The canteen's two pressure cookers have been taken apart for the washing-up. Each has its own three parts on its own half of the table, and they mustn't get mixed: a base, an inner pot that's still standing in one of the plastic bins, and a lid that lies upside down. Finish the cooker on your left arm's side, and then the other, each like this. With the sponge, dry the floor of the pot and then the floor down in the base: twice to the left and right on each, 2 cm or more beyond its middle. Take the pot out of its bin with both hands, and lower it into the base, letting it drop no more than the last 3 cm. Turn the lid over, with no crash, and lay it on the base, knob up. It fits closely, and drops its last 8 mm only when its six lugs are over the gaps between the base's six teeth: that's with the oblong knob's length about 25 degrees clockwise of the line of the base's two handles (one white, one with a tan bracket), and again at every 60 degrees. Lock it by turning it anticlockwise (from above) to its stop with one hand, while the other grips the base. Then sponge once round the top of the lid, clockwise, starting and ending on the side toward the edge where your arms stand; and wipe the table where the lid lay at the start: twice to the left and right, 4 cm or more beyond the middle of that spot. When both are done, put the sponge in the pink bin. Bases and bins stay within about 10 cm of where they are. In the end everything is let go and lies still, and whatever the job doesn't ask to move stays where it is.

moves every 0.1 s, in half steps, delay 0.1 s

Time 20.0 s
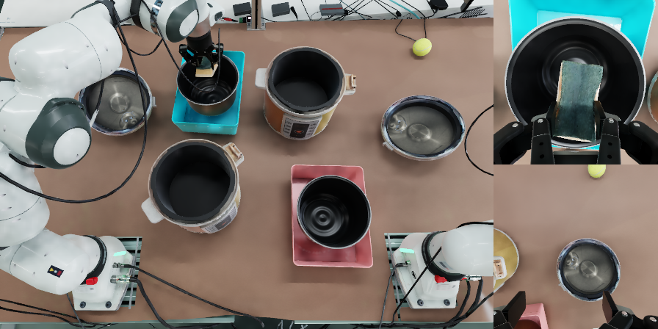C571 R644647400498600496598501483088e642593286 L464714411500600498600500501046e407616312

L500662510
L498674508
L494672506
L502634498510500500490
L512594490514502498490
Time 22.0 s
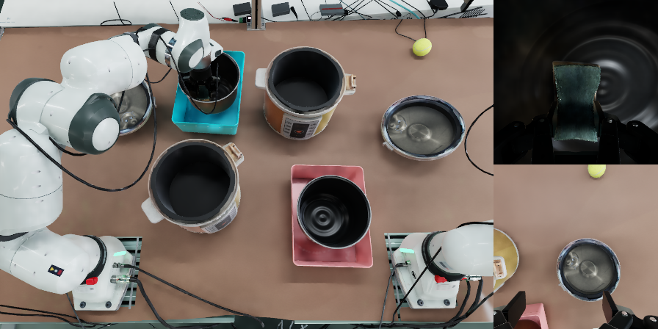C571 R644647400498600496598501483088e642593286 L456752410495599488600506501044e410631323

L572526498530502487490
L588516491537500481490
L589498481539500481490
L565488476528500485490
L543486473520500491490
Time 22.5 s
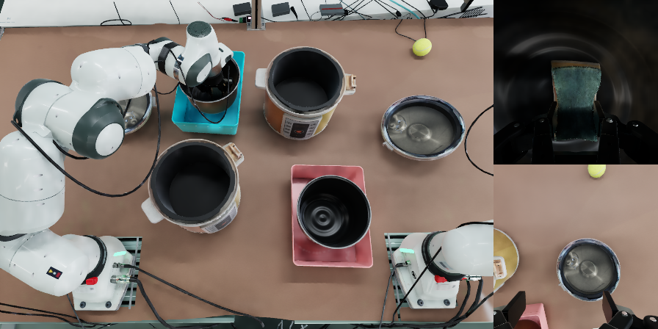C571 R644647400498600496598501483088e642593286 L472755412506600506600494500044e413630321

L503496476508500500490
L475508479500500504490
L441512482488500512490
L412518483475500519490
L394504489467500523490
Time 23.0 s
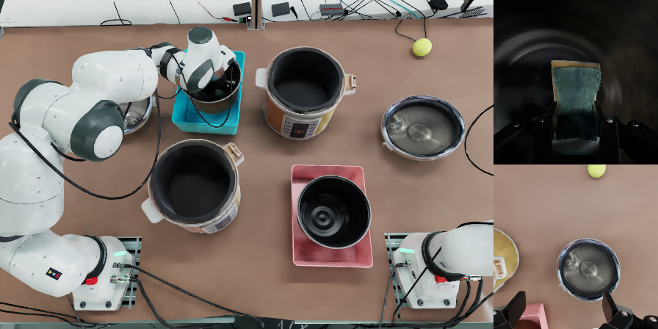C571 R644647400498600496598501483088e642593286 L470755410504600504600496501044e413629320

L390490497463502523490
L414490507474502515490
L438492510484502507490
L480510505496502502490
L510524500506502498490
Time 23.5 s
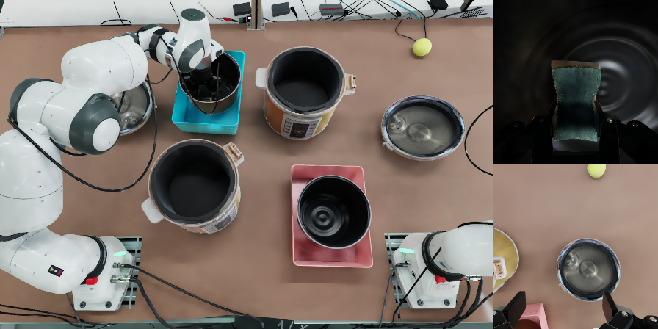C571 R644647400498600496598501483088e642593286 L456752410494599488600506501044e410631323

L542526497518502493490
L568528496530502487490
L582510491537500483490
L583490481537500481490
L563482476528500487490
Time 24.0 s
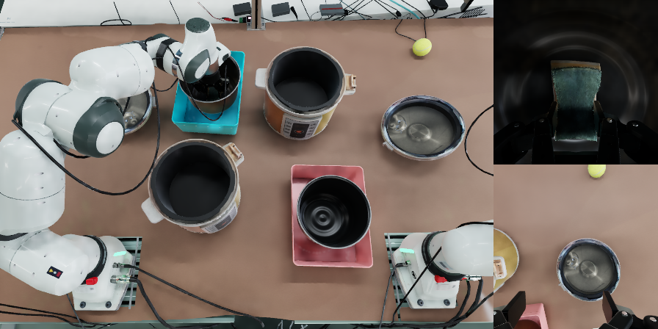C571 R644647400498600496598501483088e642593286 L469755413503600503600497501044e412631322

L543484471518500491490
L497502474504500500490
L461518479496500508490
L439504482488500512490
L424490484480500515490
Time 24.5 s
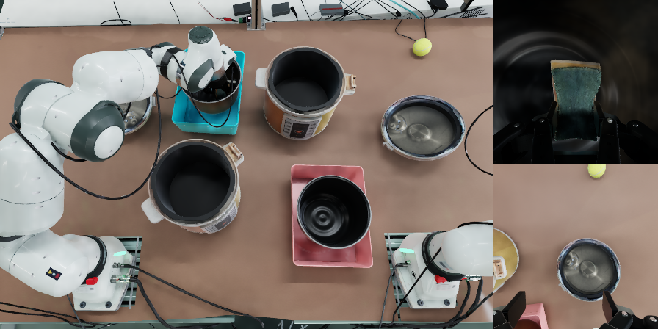C571 R644647400498600496598501483088e642593286 L472755411506600507600494501044e413629320

L434490486484500513490
L454490493490502510490
L478492495498504504490
L490494496
L492494496
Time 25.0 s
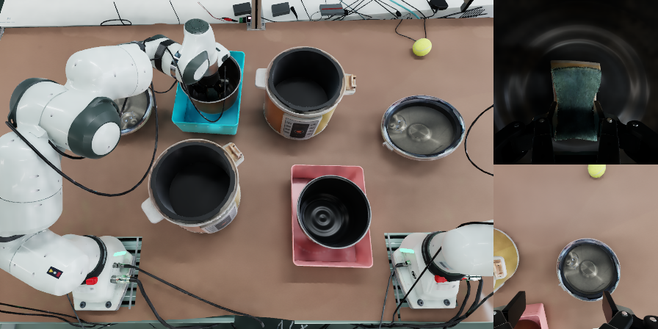C571 R644647400498600496598501483088e642593286 L465754410501600499600499503044e412629321

L492494496
L492494496
L492494496
L492496496
L494496494
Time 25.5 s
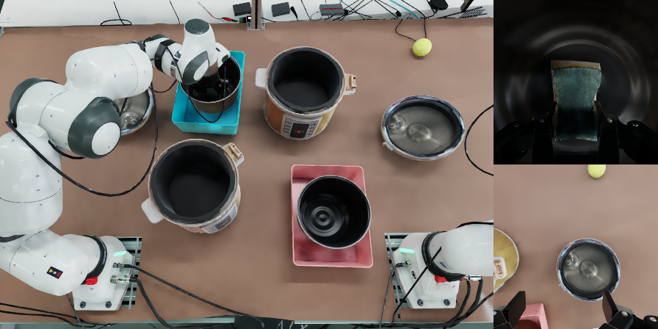C571 R644647400498600496598501483088e642593286 L464754411500600500600500501044e411629320

L494494494
L496496494
L496496494
L498498496
hold
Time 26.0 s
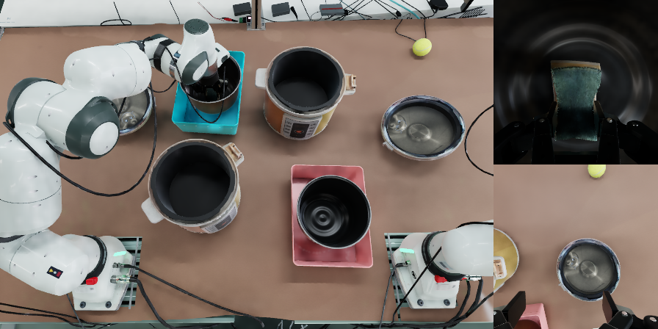C571 R644647400498600496598501483088e642593286 L464753410499600499600501500044e411628320

hold
L502502504
L502502504
L502502504
L502502504
L502502502
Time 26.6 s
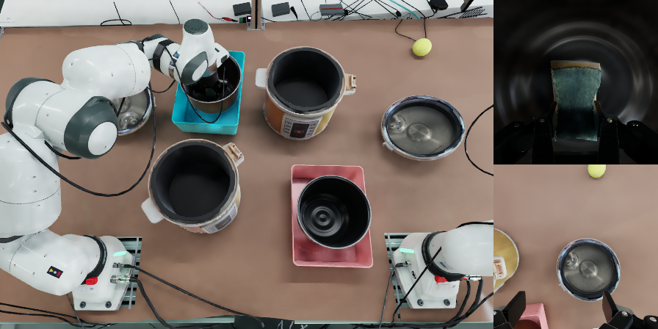C571 R644647400498600496598501483088e642593286 L464753409500600500600500500044e411627319

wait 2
L502444502
L500388502
L500334500
L496300496
L496290492
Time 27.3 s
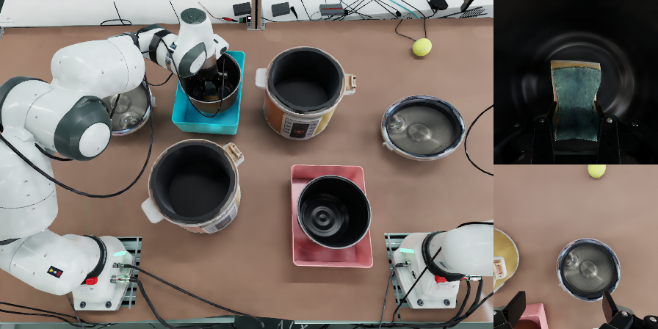C571 R644647400498600496598501483088e642593286 L464736411500600501600500500044e409621315

L498296490
L501318472494514500490
L503336456494530498490
L505380412494542498490
L502414372494546498490
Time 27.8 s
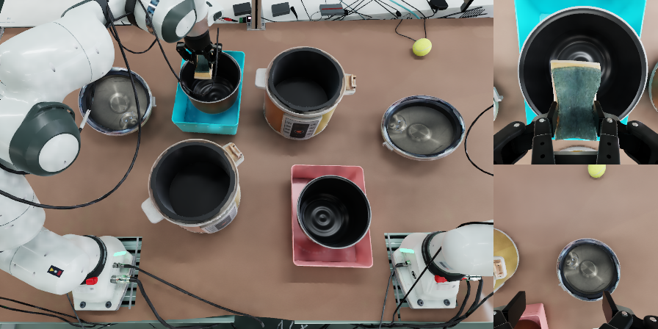C571 R644647400498600496598501483088e642593286 L463700407499600502599501489044e403607303

L497446336494546498490
L490460314494544500490
L484464307494542498490
L484462309496542496490
L484460313498542494490
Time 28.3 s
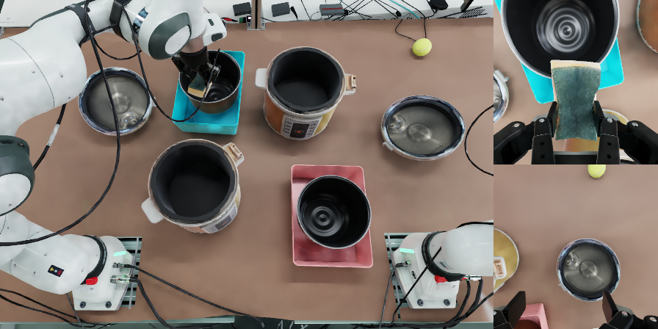C571 R644647400498600496598501483088e642593286 L464692377497600500592503460044e396596283

L486460317498542494490
L488458318500542492490
L490458318500542492490
L492456318500542492490
L492454318498544492490
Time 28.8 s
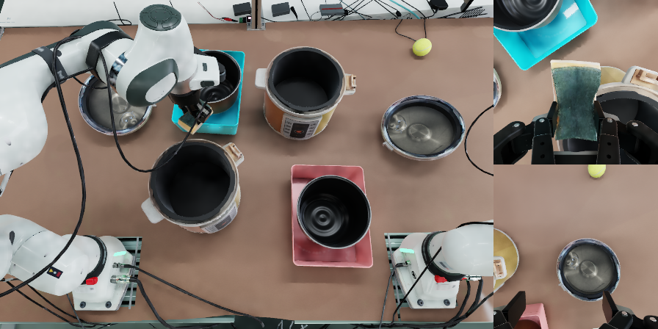C571 R644647400498600496598501483088e642593286 L461686345497600501577503436044e386590257

L492466318496544494490
L492476318496546494490
L494518358496540494490
L497556396496534492490
L502564436496526492490
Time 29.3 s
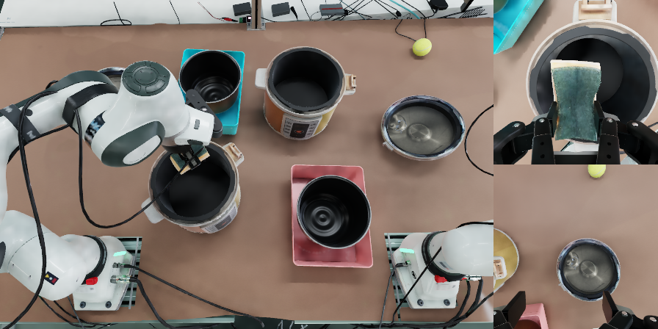C571 R644647400498600496598501483088e642593286 L459687317496600502557504418044e376592238

L509558462494518492490
L515528476494510492490
L523502483494506490490
L526488487494504490490
L528484487494504490490
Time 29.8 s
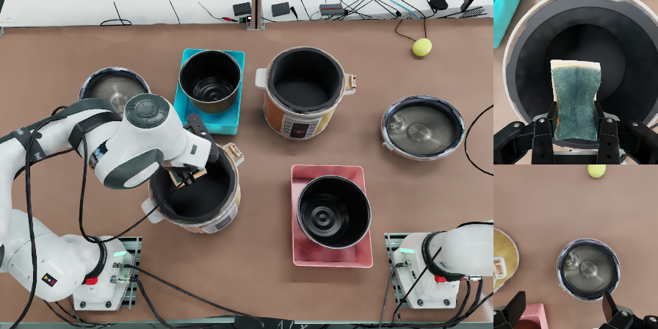C571 R644647400498600496598501483088e642593286 L456696313496600502552504414044e373593236

L528484487494502490490
L528484487494502490490
L522484489496502492490
L514484494496502494490
L508488498
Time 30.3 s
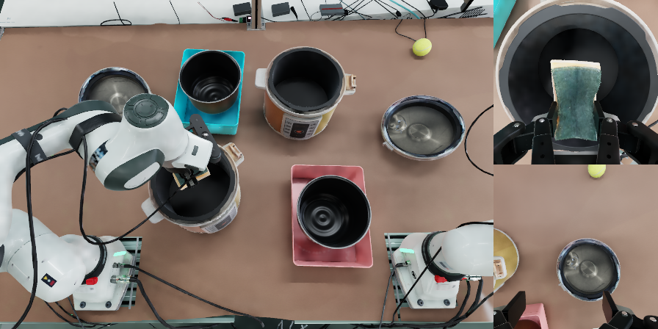C571 R644647400498600496598501483088e642593286 L460695312499600500550501414044e373593236

L502492500
L498496500
hold
L496500498
L496500496
